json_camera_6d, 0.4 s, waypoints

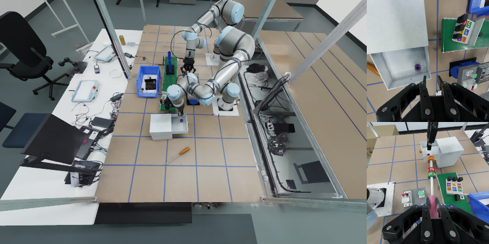R 32 -375 1090, -11 85 52, -99 -15 3, 20. L -8 -84 985, 15 27 95, 6 -96 26, 35. Camera 1032, 5 -49 -87
{"right": {"position": [0.032, -0.375, 1.090], "rotation": [-0.099, 0.510, -0.854, -0.989, -0.147, 0.027], "gripper": 0.020}, "left": {"position": [-0.008, -0.084, 0.985], "rotation": [-0.987, -0.016, 0.160, 0.058, -0.963, 0.264], "gripper": 0.035}}

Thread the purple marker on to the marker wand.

{"right": {"position": [0.032, -0.375, 1.090], "rotation": [-0.099, 0.510, -0.854, -0.989, -0.147, 0.027], "gripper": 0.000}, "left": {"position": [-0.009, -0.064, 0.989], "rotation": [-0.976, -0.188, 0.113, 0.217, -0.908, 0.359], "gripper": 0.035}}
